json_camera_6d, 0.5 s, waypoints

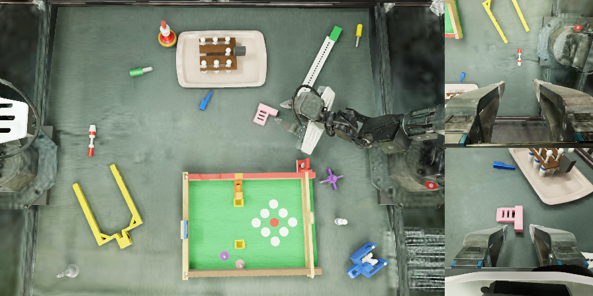R 142 -84 858, -71 -26 66, 39 -92 5, 32. L -307 -19 526, -2 18 98, -100 0 -2, 36. Camera 858, 2 -18 -98
{"right": {"position": [0.142, -0.084, 0.858], "rotation": [-0.591, -0.293, -0.751, 0.387, -0.920, 0.054], "gripper": 0.032}, "left": {"position": [-0.307, -0.019, 0.526], "rotation": [0.004, 0.983, -0.182, -1.000, 0.001, -0.017], "gripper": 0.036}}

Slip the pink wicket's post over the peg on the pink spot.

{"right": {"position": [0.133, -0.086, 0.878], "rotation": [-0.588, -0.293, -0.754, 0.391, -0.919, 0.052], "gripper": 0.033}, "left": {"position": [-0.307, -0.020, 0.527], "rotation": [0.004, 0.983, -0.182, -1.000, 0.001, -0.017], "gripper": 0.037}}
